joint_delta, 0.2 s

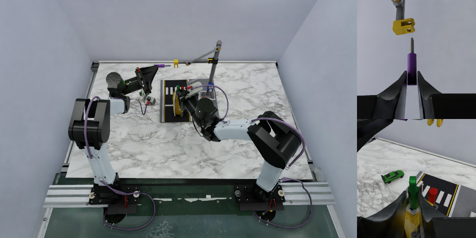R joints 45 106 51 59 16 -2, 404 30 184, 88 48 6, 48 -88 0, 14. L joints -5 113 60 70 65 88, 482 130 245, 34 -93 10, 25 -1 -97, 13. Camera -108 40 840, 49 -1 -87, -1 -100 0

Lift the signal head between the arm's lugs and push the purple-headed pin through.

R468471471487394507486 L500500500500500500487
